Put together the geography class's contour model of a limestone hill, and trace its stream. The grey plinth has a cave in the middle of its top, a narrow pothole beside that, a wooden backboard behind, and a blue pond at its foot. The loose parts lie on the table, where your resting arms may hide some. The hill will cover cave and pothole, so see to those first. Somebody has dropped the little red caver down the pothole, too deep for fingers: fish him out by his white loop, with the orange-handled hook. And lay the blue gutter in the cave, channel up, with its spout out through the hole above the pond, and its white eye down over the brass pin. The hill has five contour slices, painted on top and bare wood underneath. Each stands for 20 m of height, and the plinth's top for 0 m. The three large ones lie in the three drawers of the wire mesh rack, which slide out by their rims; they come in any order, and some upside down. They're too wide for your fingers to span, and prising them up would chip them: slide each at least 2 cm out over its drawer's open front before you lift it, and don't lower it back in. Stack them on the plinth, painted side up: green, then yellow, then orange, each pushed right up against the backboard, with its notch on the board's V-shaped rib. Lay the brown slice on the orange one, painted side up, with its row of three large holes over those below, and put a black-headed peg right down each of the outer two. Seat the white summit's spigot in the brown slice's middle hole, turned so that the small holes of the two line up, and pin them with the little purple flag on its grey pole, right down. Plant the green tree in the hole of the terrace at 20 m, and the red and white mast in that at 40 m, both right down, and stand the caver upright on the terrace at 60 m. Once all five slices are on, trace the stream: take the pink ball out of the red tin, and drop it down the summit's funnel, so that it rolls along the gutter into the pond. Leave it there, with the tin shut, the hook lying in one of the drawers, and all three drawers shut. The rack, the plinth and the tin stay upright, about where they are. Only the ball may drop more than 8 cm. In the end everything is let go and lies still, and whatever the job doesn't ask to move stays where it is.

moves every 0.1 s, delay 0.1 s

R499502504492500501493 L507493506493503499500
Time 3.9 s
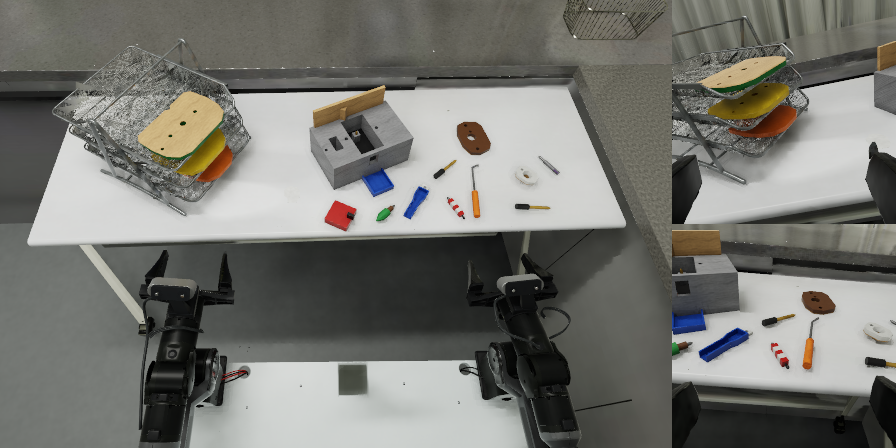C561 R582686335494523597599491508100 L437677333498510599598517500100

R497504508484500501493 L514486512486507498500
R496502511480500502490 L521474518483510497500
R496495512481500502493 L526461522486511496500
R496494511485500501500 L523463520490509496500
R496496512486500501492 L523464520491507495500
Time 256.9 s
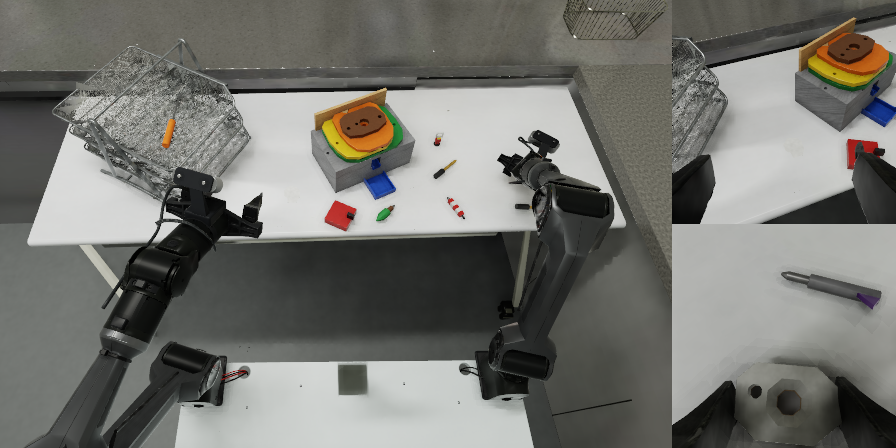C561 R629721412539577551579501438055 L459653351525547585596502471084

R485460497499496499490
R472458494499492498490
R455461492498488498490
R445465491497485498490
R439470492497483498490
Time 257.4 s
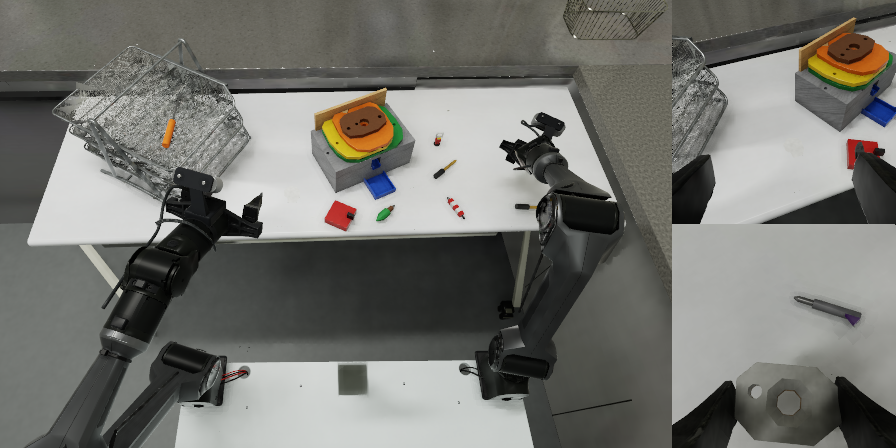C561 R621703410538576552582498443055 L459653351525547585596502471084

R438472494497482498490
R444479497497483499490
R450484500497484499490
R454486503498485499490
R468491505500489500490
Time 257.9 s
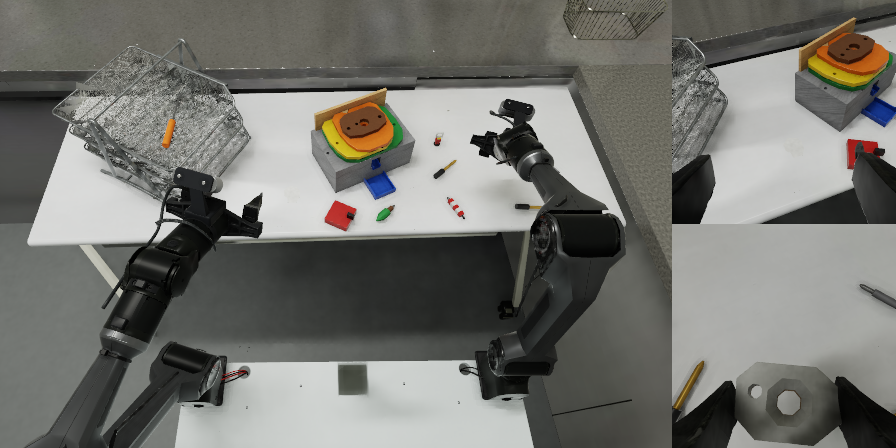C561 R599690407528578556592494462055 L459653351525547585596502471084

R468491507500489500490
R463491508500488500490
R456488509500485500490
R467492508501489500490
R466492509501488501490
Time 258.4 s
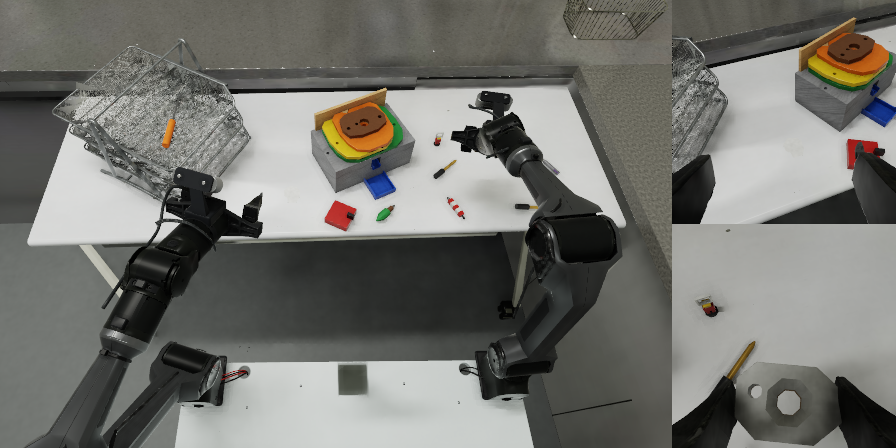C561 R586685407520579557597493476055 L459653351525547585596502471084

R462492510501487501490
R454490512500484501490
R465495511501488500490
R465497511500488501490
R462499512500487501490
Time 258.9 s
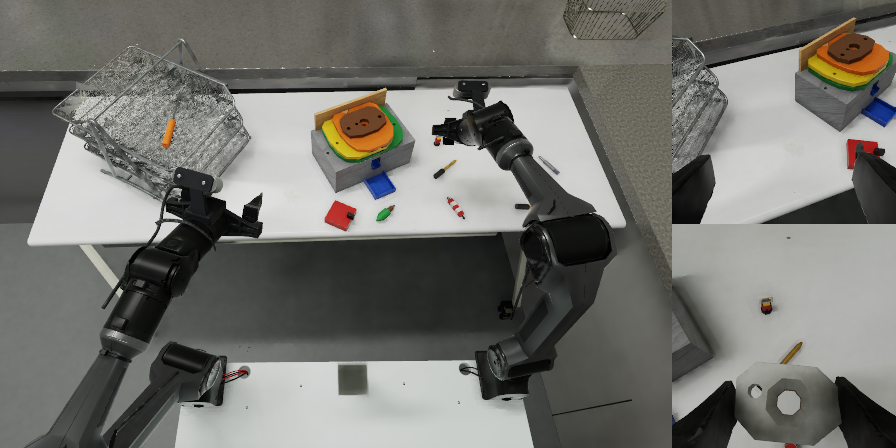C561 R573679409510580559599494491055 L459653351525547585596502471084

R454497514500485501490
R464499512500489501490
R464500513500488501490
R460500514501487502490
R453498516501484502490
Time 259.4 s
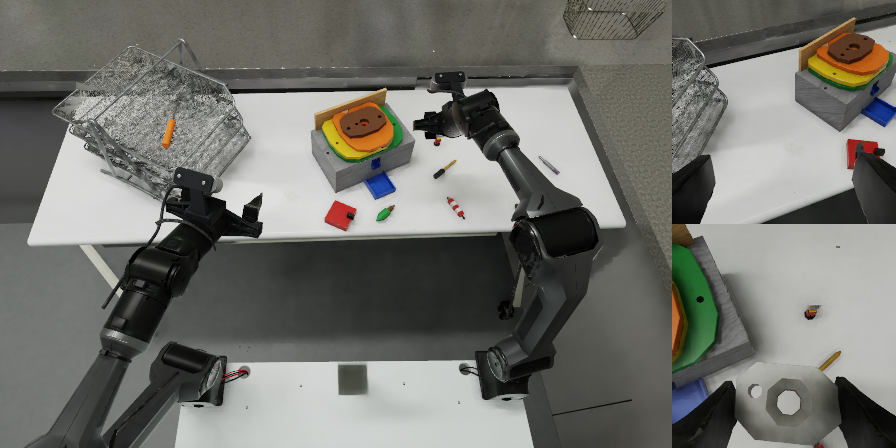C561 R560676411500582558600495507055 L459653351525547585596502471084

R464500513501488502490
R463501514502488502490
R460501517502487503490
R452499519502485503490
R449500520503484504490
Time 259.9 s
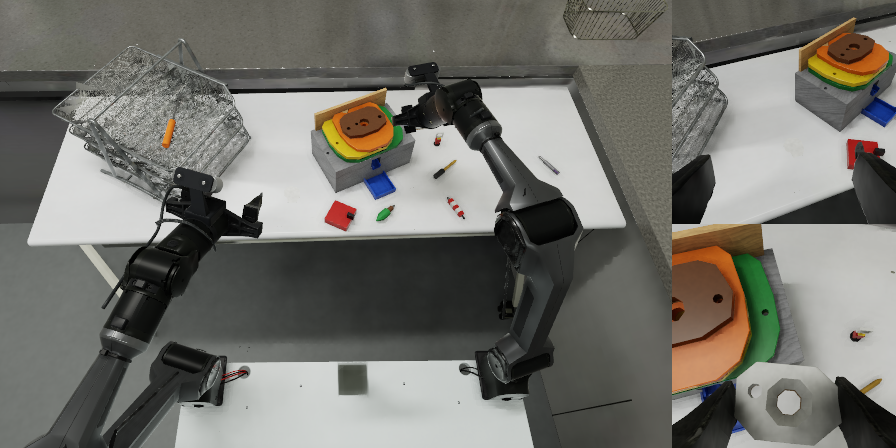C561 R546674415489582556597497524055 L459653351525547585596502471084

R449502521504484504490
R449502522504484504490
R451503523505484505490
R454503522506485505490
R459502520506487505490
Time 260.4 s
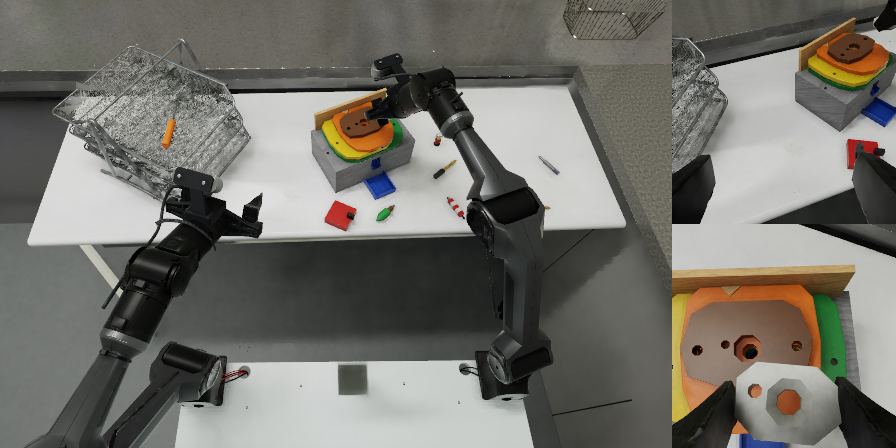C561 R529676422475581553589498545055 L459653351525547585596502471084

R464500517506489505490
R474498511505493505490
R482495506504496505490
R487492504504499505490
R488491504504499505490
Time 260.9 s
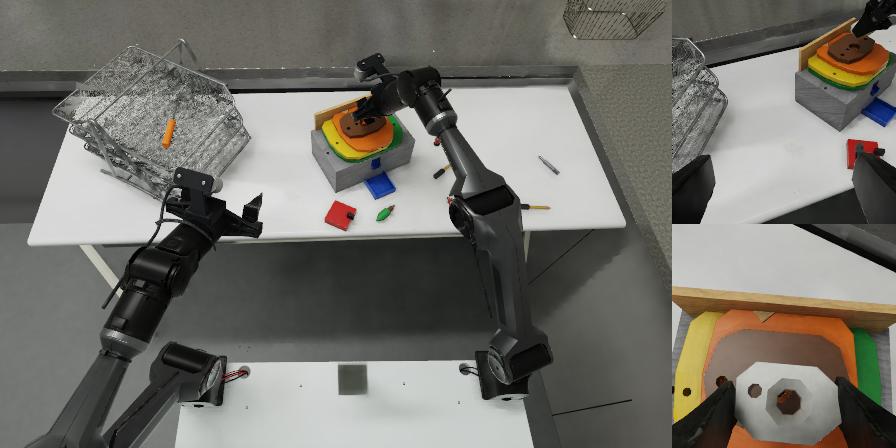C561 R521679426468580551584498554055 L459653351525547585596502471084

R488491504504499505490
R489491504504499505490
R490493504504500504490
R494495504503500503490
R497497502
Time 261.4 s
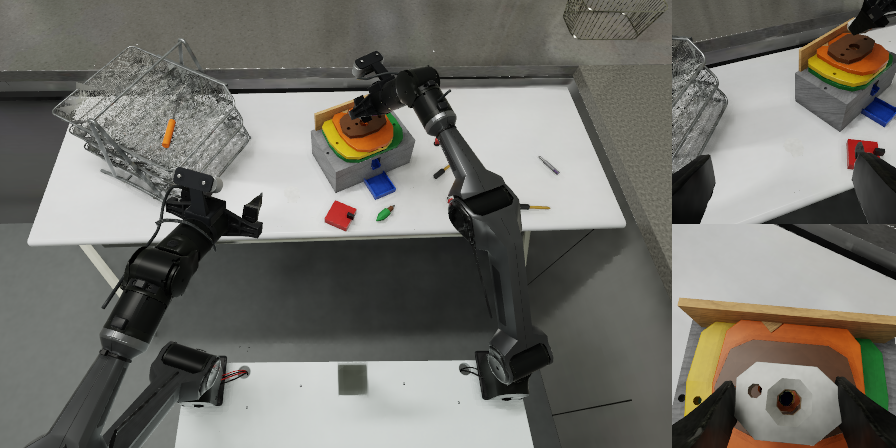C561 R519677427466578553584500555055 L459653351525547585596502471084

R499505501
R500511501
R501512501
R501507500
R501503499
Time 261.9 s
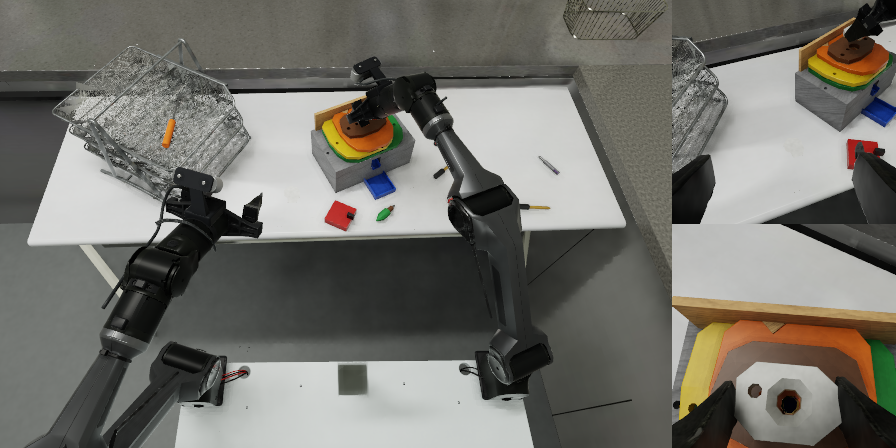C561 R518682428465578553584501555055 L459653351525547585596502471084

R501502499
R501503499
R501504499
hold
R501498499
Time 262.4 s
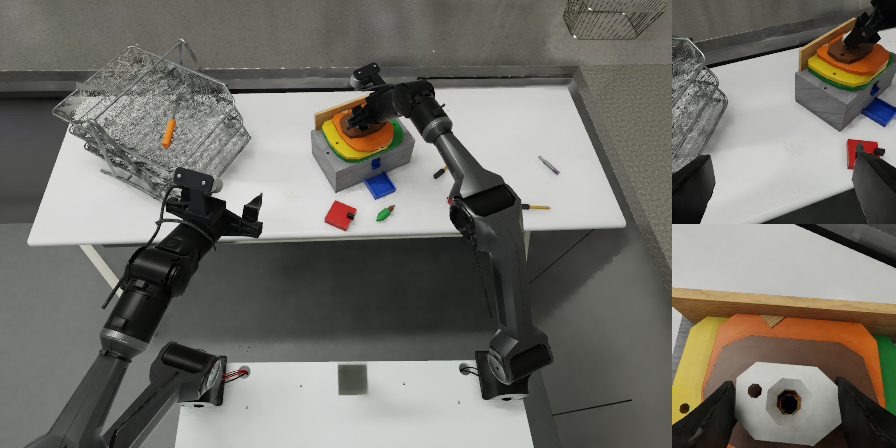C561 R518685428465577553584501555055 L459653351525547585596502471084

R501495499
R501495499
R501496499
hold
hold
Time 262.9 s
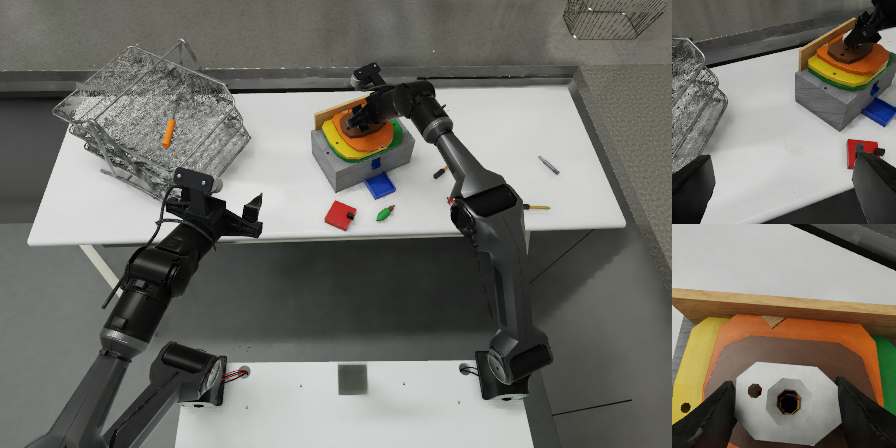C561 R518684427465577553584500555055 L459653351525547585596502471084

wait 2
R500502501
R500504501
R500506501
R501507501
R501505501
R501502501
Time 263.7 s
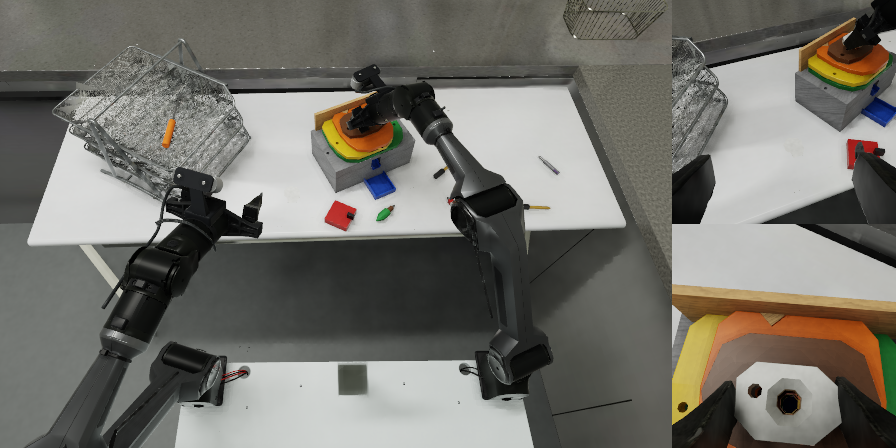C561 R518686427465577553584500555055 L459653351525547585596502471084

R501503501
R501506501
R501508501
R501509501
R501506501
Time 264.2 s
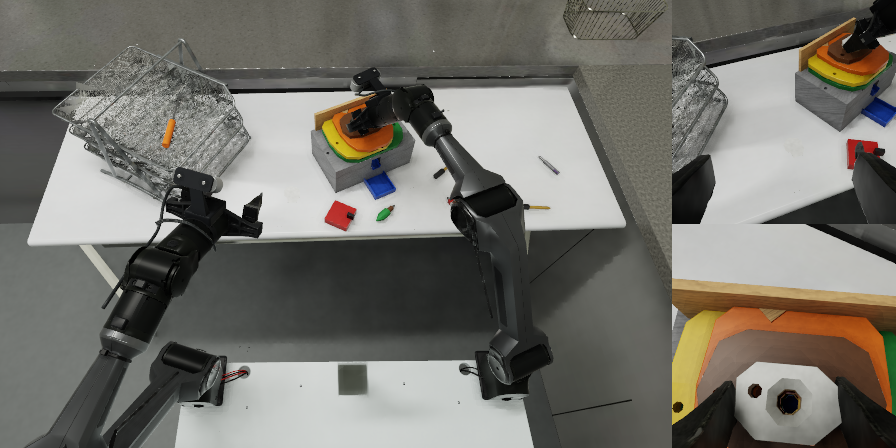C561 R518688427465577553584500555055 L459653351525547585596502471084

R500502501
hold
R501502500
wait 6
R501501500500500499514
R501501500500500499508
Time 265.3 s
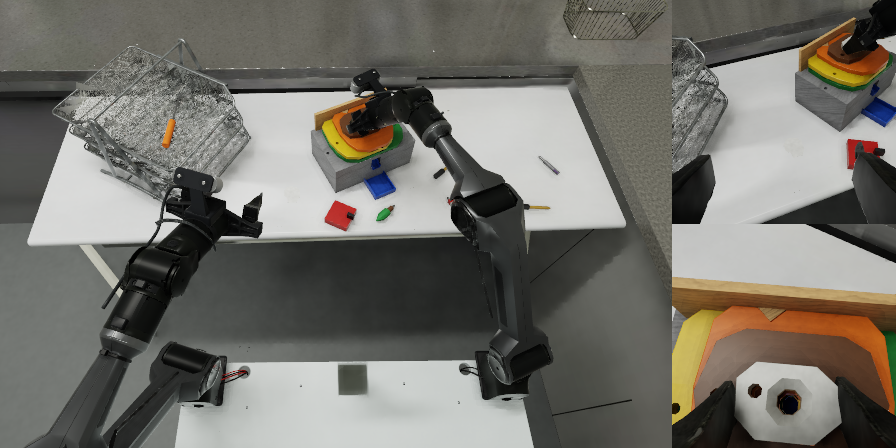C561 R518688427464577554584500555057 L459653351525547585596502471084

hold
hold
hold
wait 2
R501494499
R502488498
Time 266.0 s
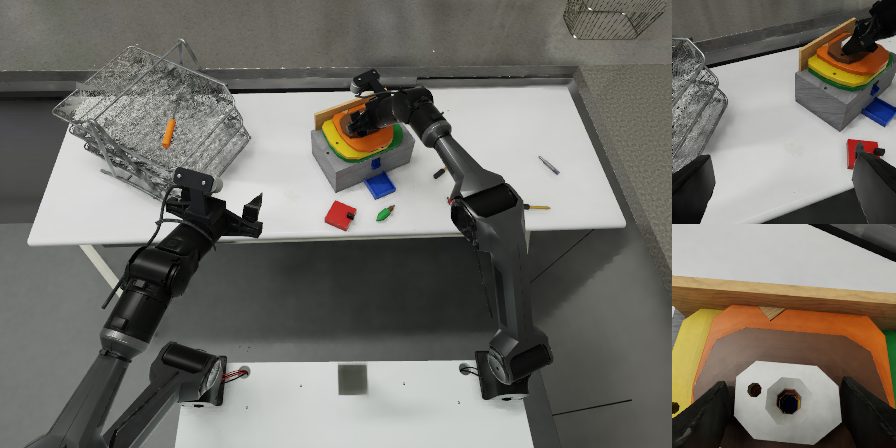C561 R518688427465577554584500555063 L459653351525547585596502471084

R503481497
R504475496
R505464494
R507455492
R506466494
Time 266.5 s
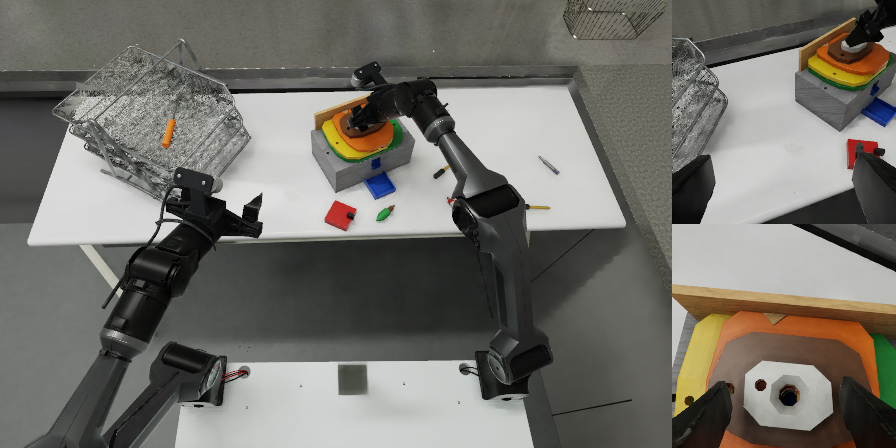C561 R519681426465577553583500556063 L459653351525547585596502471084

R505480496
R503493498
R503498500
R503498500
R502497500
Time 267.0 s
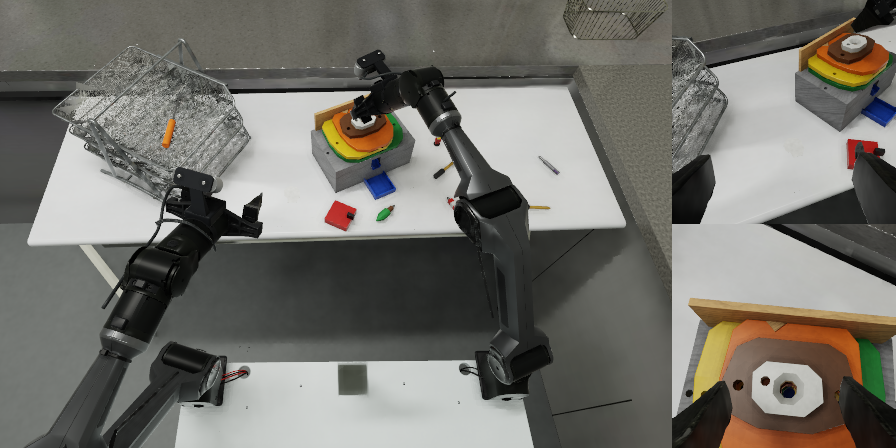C561 R520675425465577553583500556063 L459653351525547585596502471084

R502498500
R501498500
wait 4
R510502490495506502495
R521504480490512503495
R529508475487517504493
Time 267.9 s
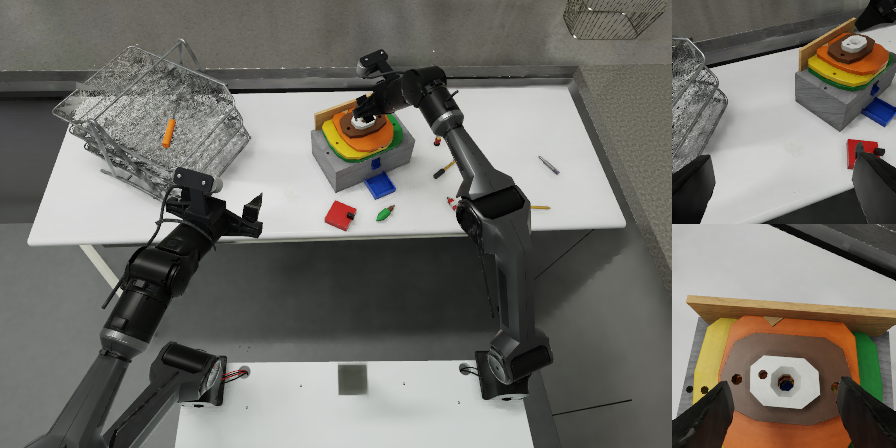C561 R522674423466578552585502552060 L459653351525547585596502471084

R532512476487518504495
R531517478486519504493
R530520480487519504495
R530523482487519504493
R529525484487519504495
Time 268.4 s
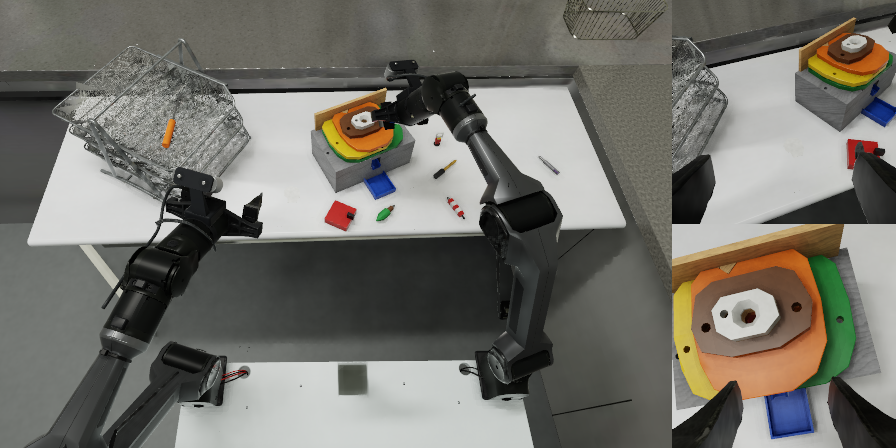C561 R535676414474584547595514527049 L459653351525547585596502471084

R529527487488520504493
R528528488488520503495
R528530490488521503493
R527530491489521503495
R527532492489521503495
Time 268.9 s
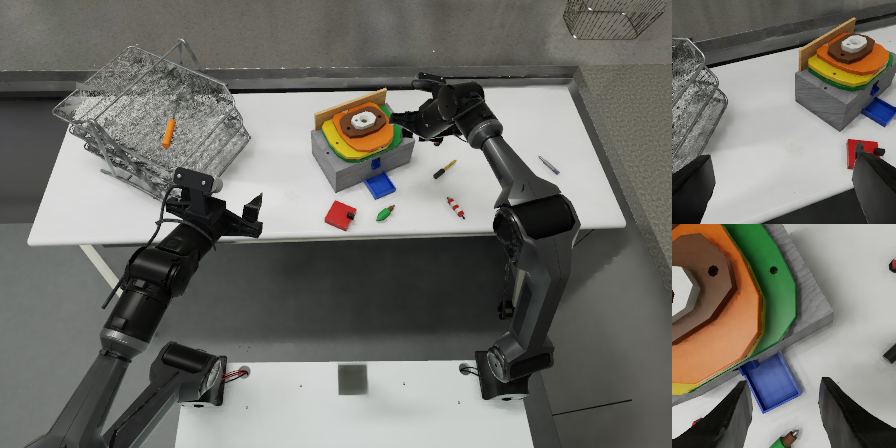C561 R546682409482589541597522495038 L459653351525547585596502471084

R527533492489520502500
R527535493488520502500
R527536494488520502500
R527538496488521502500
R527543496488521501500
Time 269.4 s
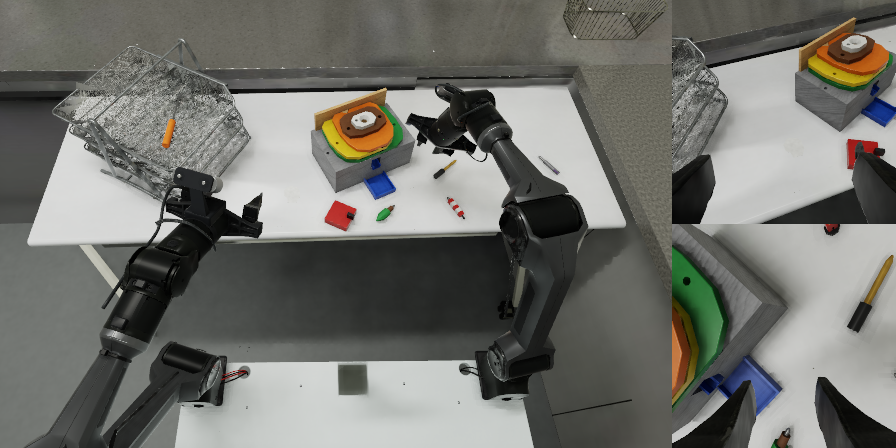C561 R557689407488592536589526464034 L459653351525547585596502471084

R525546498488520501500
R522545500488518501500
R518540500490514500500
R514535500491511499500
R511529500493508499500
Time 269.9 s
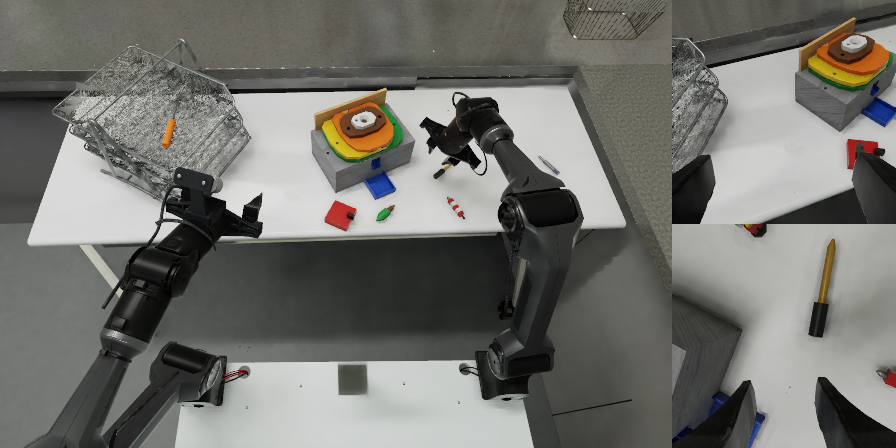C561 R565699408493595530575524439034 L459653351525547585596502471084

R510527500493507499500
R509525499494505499500
R508524499494504498500
R508523498494504498500
R508523498494504498500
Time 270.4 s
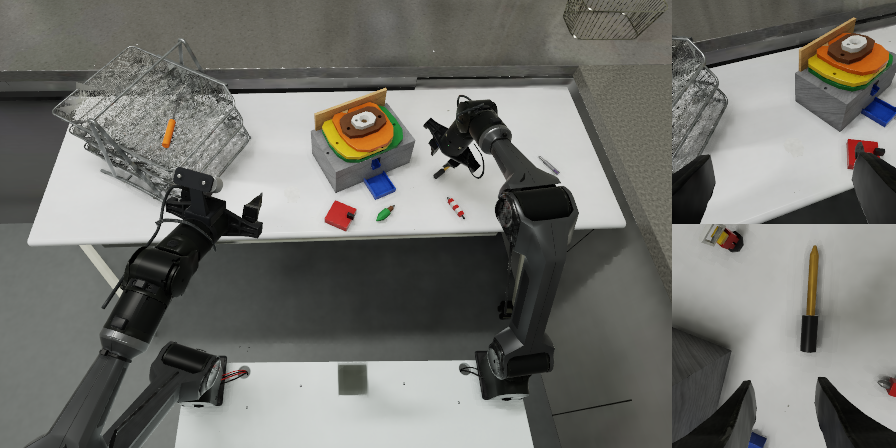C561 R567704410495596528569524431034 L459653351525547585596502471084

R508523497494504499500
R507520497494502498500
R505517496494501498500
R504516494494500498500
R504516492494499498500
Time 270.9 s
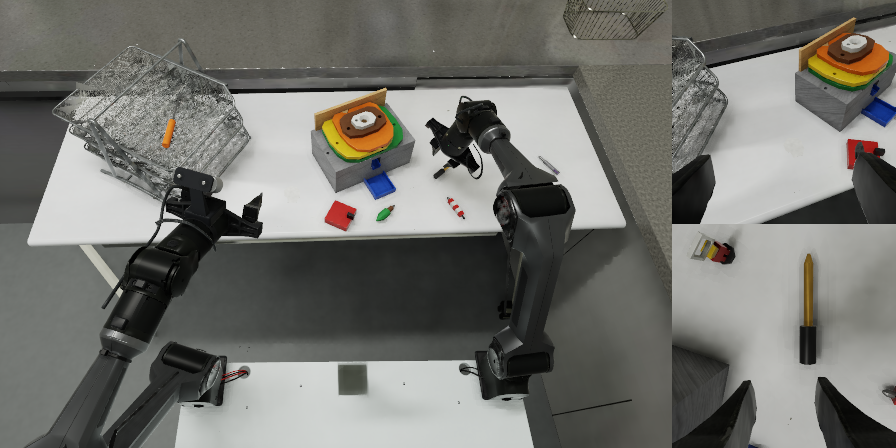C561 R569706412496596528565524428034 L459653351525547585596502471084

R504516492494499498500
R503517492494499498500
R503515492494499498500
R502510493496499498500
R501506495497499499500
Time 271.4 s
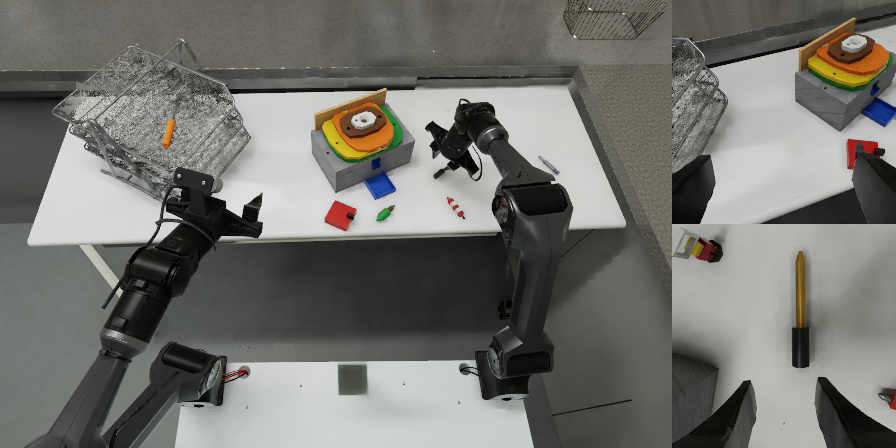C561 R569709411497597525565521427034 L459653351525547585596502471084

R501503497
R500501498
hold
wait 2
R500511502
R500519503
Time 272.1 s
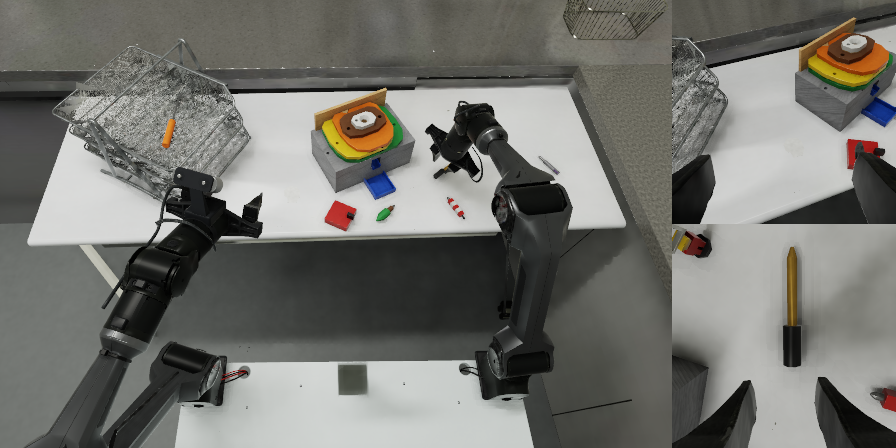C561 R570710410497597523566519427034 L459653351525547585596502471084

R499519504
R499517506502500500494
R499514506502500500494
R499511506
R499510505
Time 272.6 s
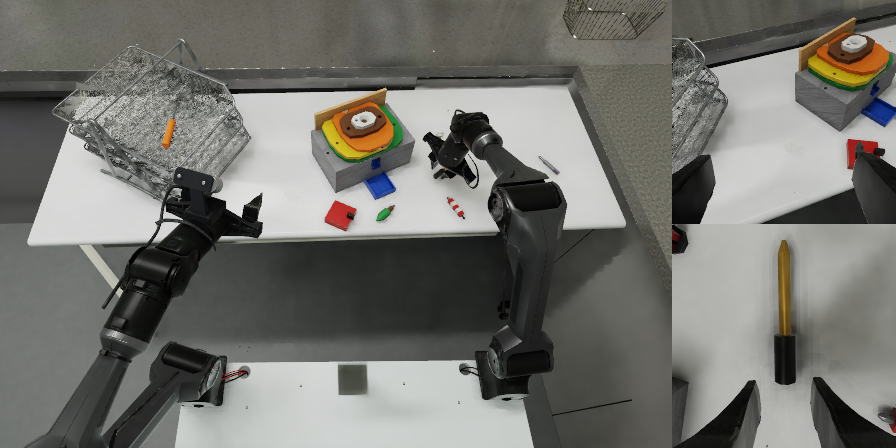C561 R570717410498598522566518427029 L459653351525547585596502471084

R499509505
R498508505
R498508505
R498508505
R498507504
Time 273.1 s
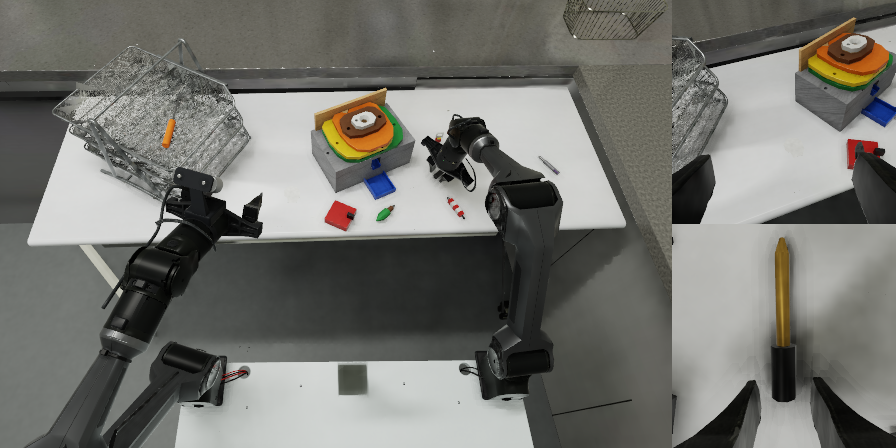C561 R570721411498598521566518427029 L459653351525547585596502471084

R498505504
R498502503
R498500503
R498499503
R498498503
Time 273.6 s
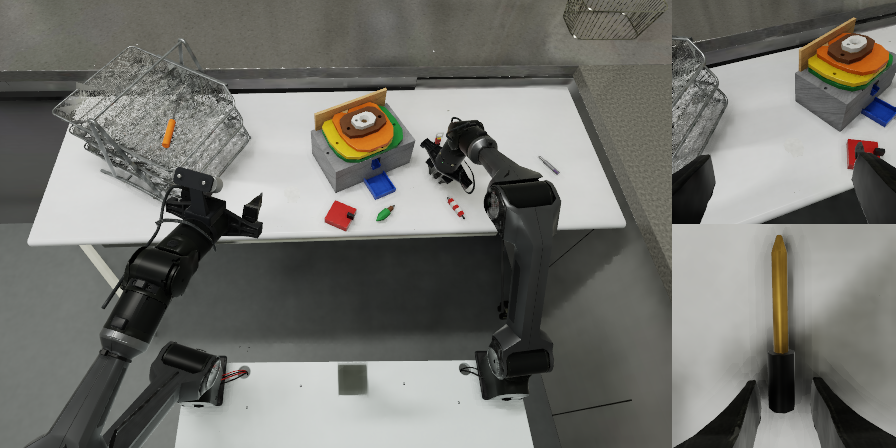C561 R570723411498598521566518427029 L459653351525547585596502471084

R498498503
R498499503
R498499502
R498499501
R499499501501500500478
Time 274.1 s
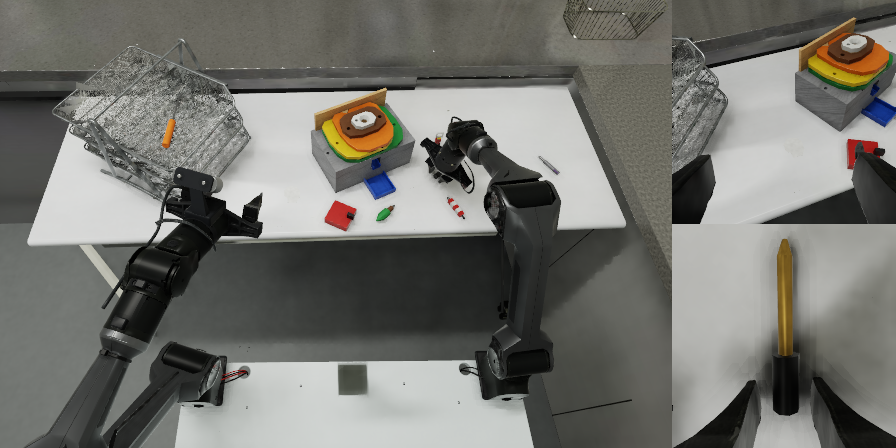C561 R570723412498597523566519427029 L459653351525547585596502471084

R499499501501500500478
R500499500500500500491
R500499500500500500494
R500499500500500500494
R500499500500500500494
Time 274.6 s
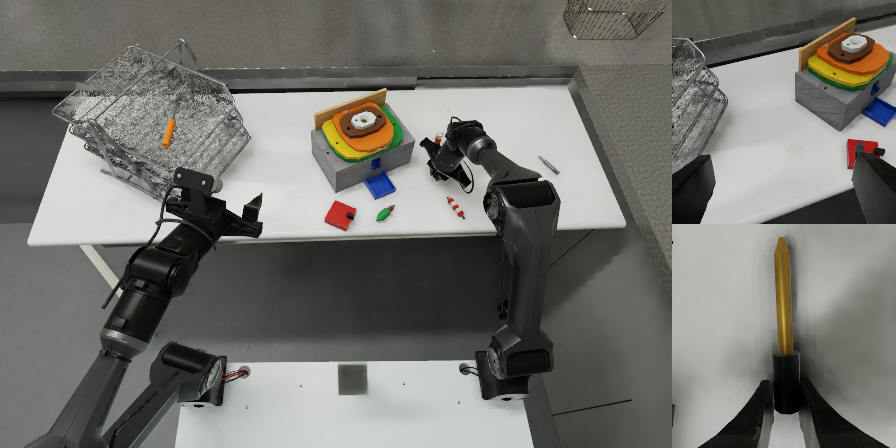C561 R569723412498597523566519427014 L459653351525547585596502471084

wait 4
R500485499
R501471499
R496461501502504505490
R492456505504508510490
R488459507505512515490
R486462508505514518490
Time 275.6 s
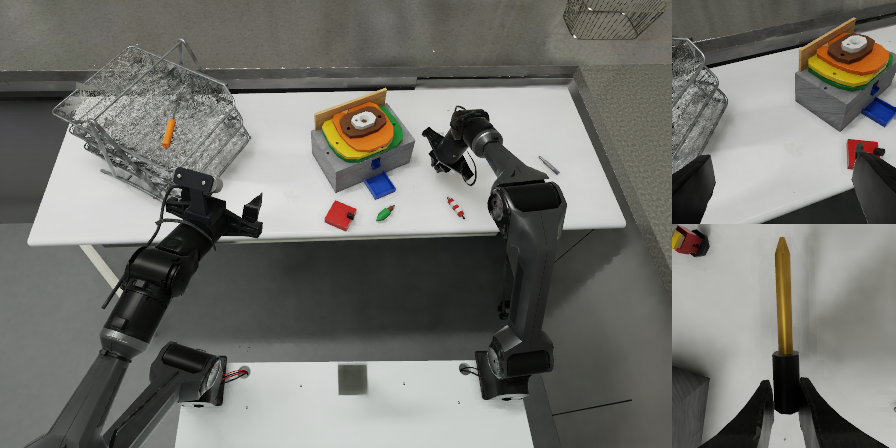C561 R568713412494597525562523425014 L459653351525547585596502471084

R485463509505514520490
R484463510505514520490
R484463510505514521490
R483463510504514522490
R482463511504514523490
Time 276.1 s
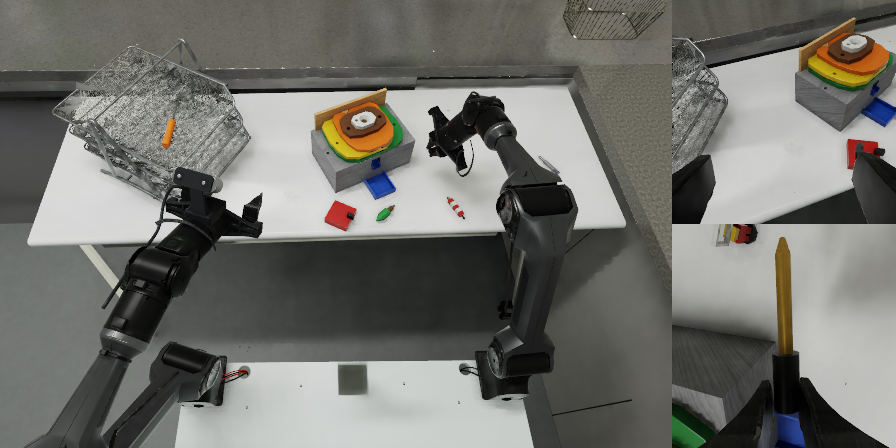C561 R561701415477592532539539417014 L459653351525547585596502471084

R481463512503513524490
R481462512503513524490
R480462512502512524490
R480462511501512525490
R480462511501511526490
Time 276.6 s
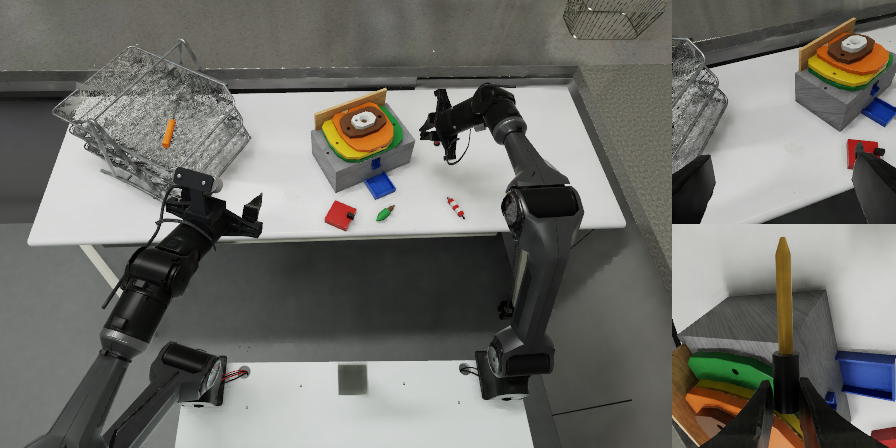C561 R554690419459583539512547412014 L459653351525547585596502471084

R480463511500511526490
R479462512500510527490
R479461512499509527490
R479462512499508528490
R479465511497508528490
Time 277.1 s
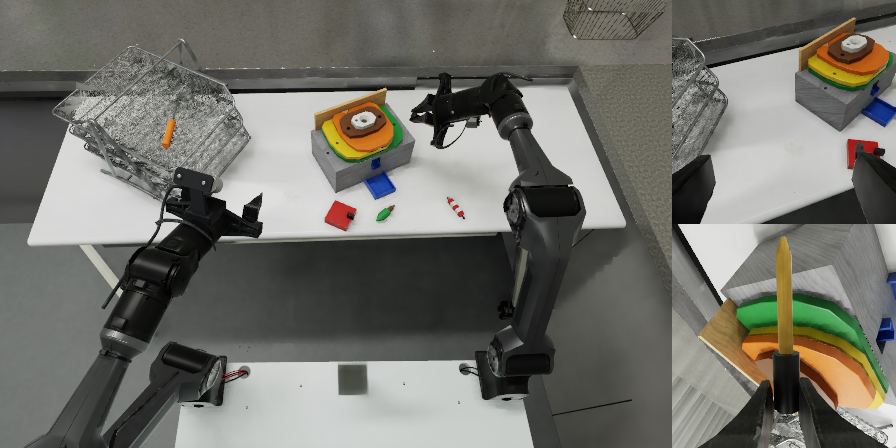C561 R547679422443569544485544412014 L459653351525547585596502471084

R478466511497507528490
R478466511496506529490
R477466511496505529490
R477466510495505530490
R477466509494504530490
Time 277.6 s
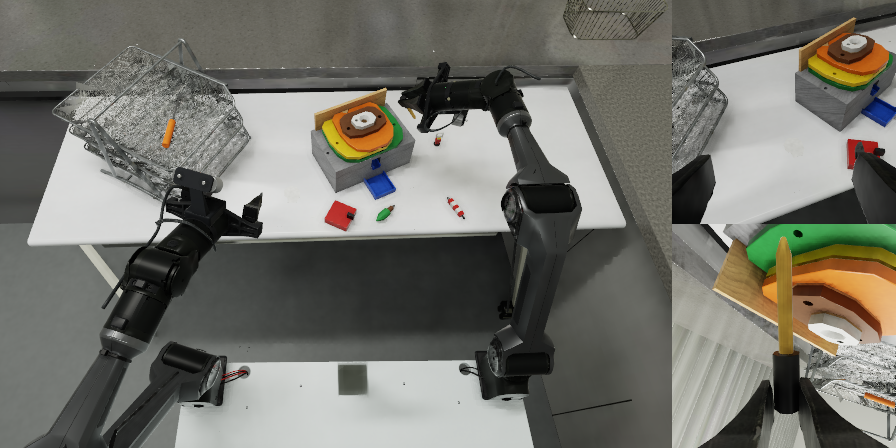C561 R539670426429552547465531412014 L459653351525547585596502471084

R477465509494503530490
R477465509494502530490
R476466508493501530490
R476466506492500530490
R482471503495499523490
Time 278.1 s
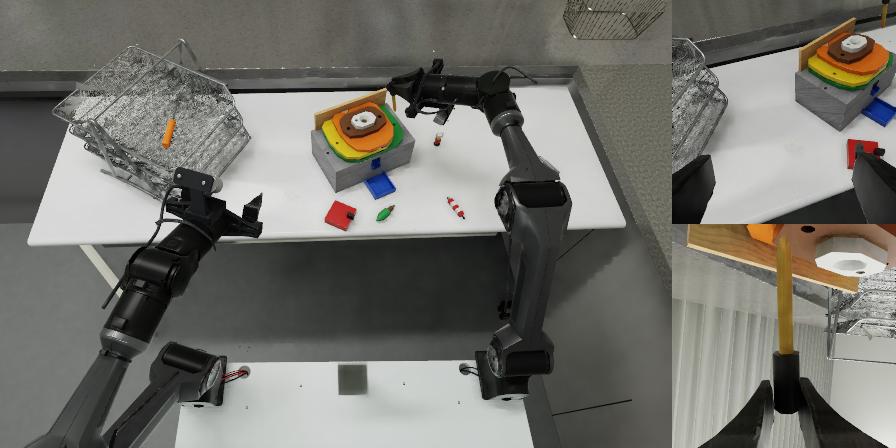C561 R532664431419534548452509413014 L459653351525547585596502471084

R488475500498499516490
R493477498501499512490
R494478498501499510490
R494479498501499509490
R495480497501498509490
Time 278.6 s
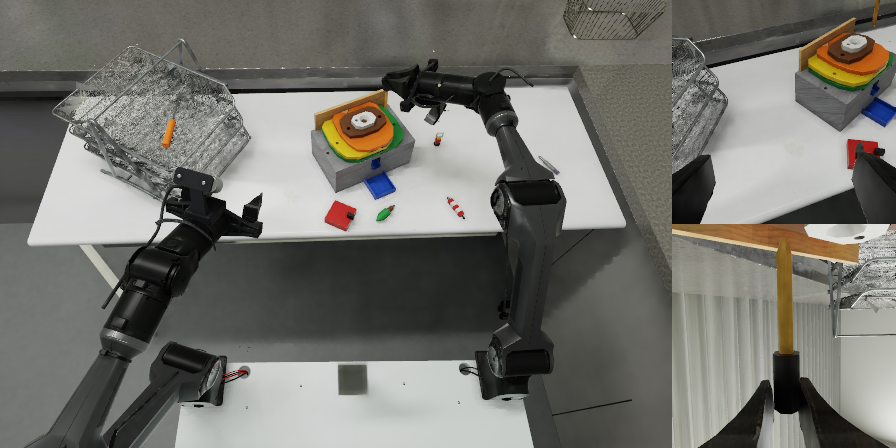C561 R529662432416528547451500413014 L459653351525547585596502471084

R496481498502499508490
R497485498501499506490
R498498498501499503490
R498507498
R499510498
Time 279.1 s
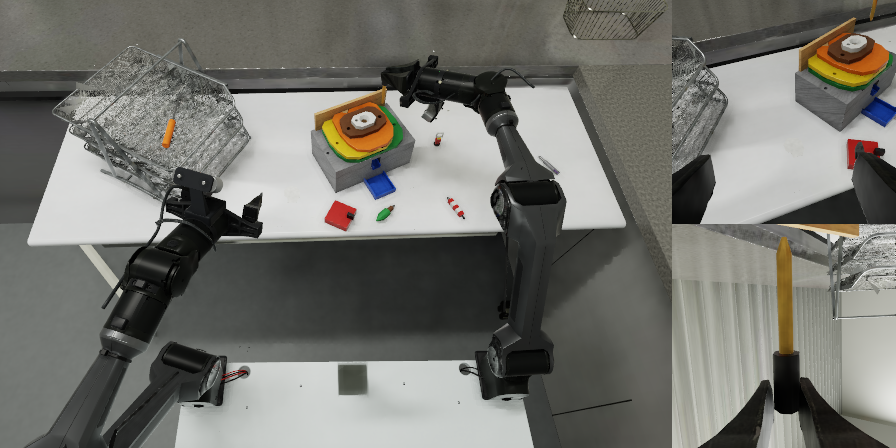C561 R528659432415522548451498413014 L459653351525547585596502471084

R499512499
R499512499
R500513500
R500511500
R500511500
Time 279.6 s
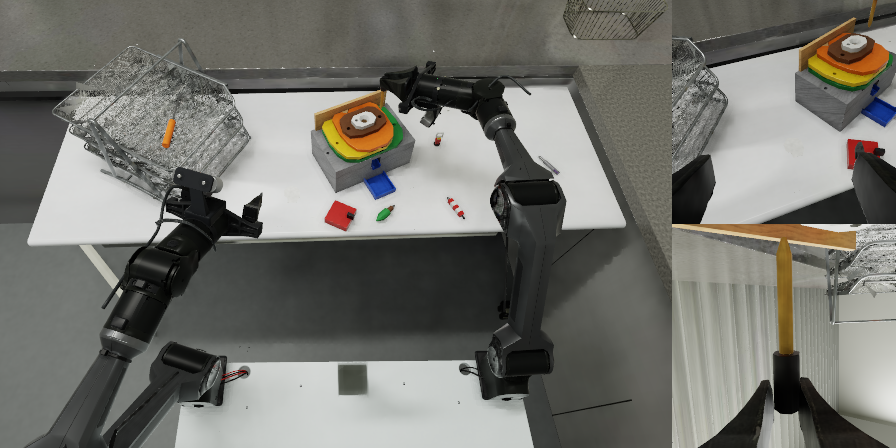C561 R528662432414521547452498413014 L459653351525547585596502471084

R500512500
R500514500
R500513500
R500510500
R499508500
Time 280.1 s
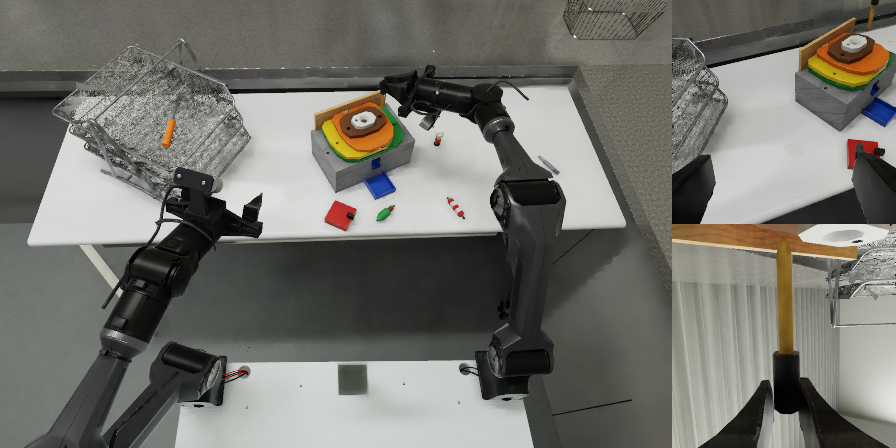C561 R528665432415521548451499413014 L459653351525547585596502471084

R499507500
R499507499
R499506499
R499505499
R500503500
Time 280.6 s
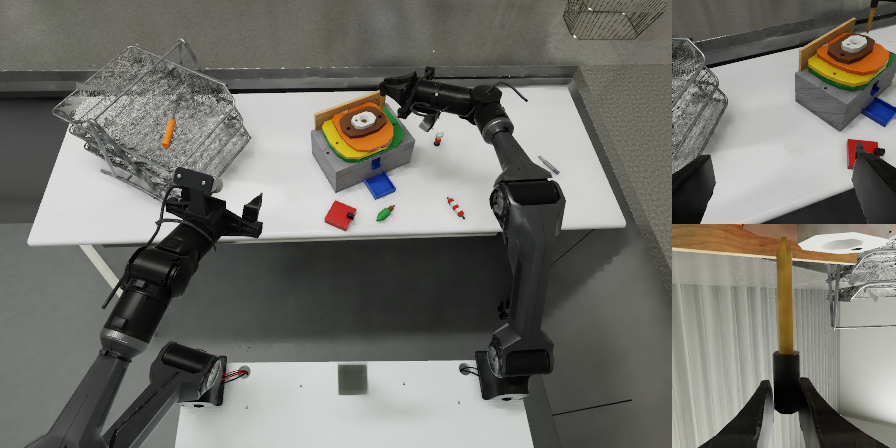C561 R528666432415521547451498413014 L459653351525547585596502471084

R500502500
hold
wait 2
R501501500
R503503500501500501490
R503504500
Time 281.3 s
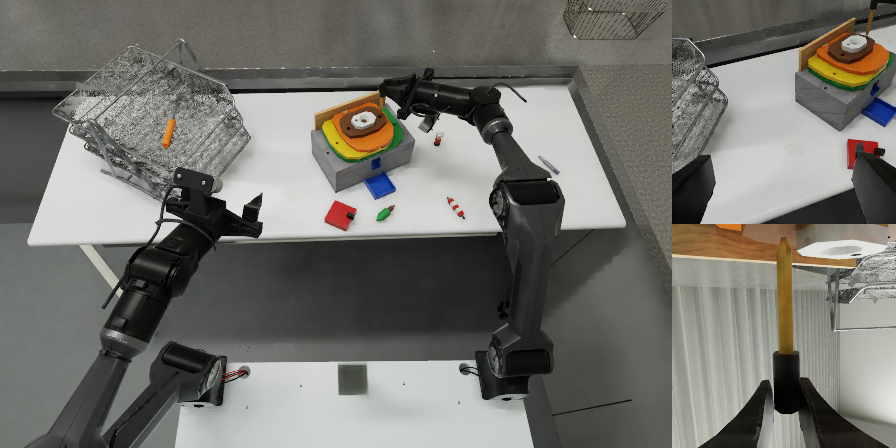C561 R528667432415521547451498413014 L459653351525547585596502471084

R503505500501499502490
R503503500
R503501500
R503500499
R503499499
